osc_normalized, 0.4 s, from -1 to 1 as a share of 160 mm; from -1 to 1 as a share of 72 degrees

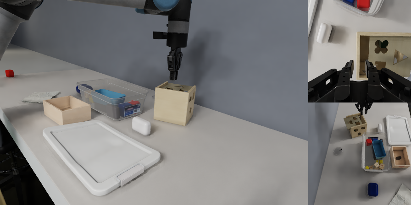R 682 -253 196, 0 0 -100, 91 42 0, 25. Camera 72 -748 348, 68 66 -32, 71 -70 6

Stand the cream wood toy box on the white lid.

[-0.012, 0.004, -0.265, -0.001, 0.000, -0.024, 0.41]
